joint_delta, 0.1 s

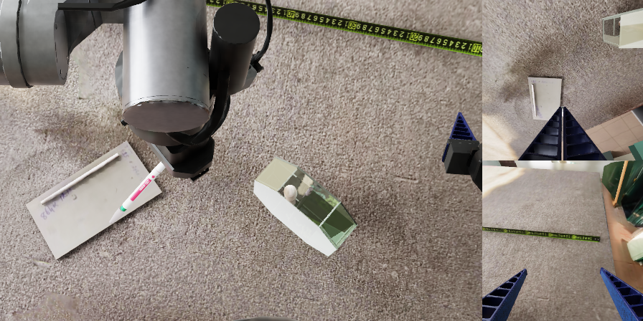R joints -10 -8 -6 -138 -14 86 -93, 440 -215 207, 81 13 -58, 17 -99 1, 103. L joints -80 59 -70 -112 86 90 54, 319 161 160, -2 6 -100, -61 -80 -3, 5. Camera 143 27 860, 26 7 -96, 24 -97 0

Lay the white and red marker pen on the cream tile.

L511458467588505521557495
